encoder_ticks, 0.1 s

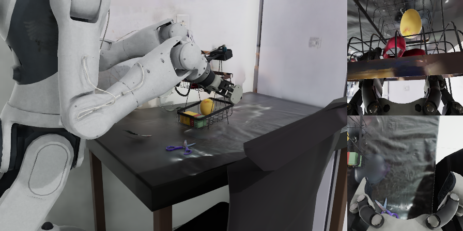R joints -89 -79 92 -126 -77 -3 63, 459 -241 184, 81 12 -57, 15 -99 0, 121. L joints 37 -88 -47 -79 -103 -38 84, 559 41 178, 54 1 -84, 5 100 4, 69. Camera -229 -1022 394, 51 82 -26, 85 -53 0
1038,1152,3098,609,1174,2015,2768,121,2469,1045,1515,1144,877,1614,3008,69

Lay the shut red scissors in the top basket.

1038,1152,3098,609,1174,2015,2768,121,2469,1045,1515,1144,877,1615,3008,53
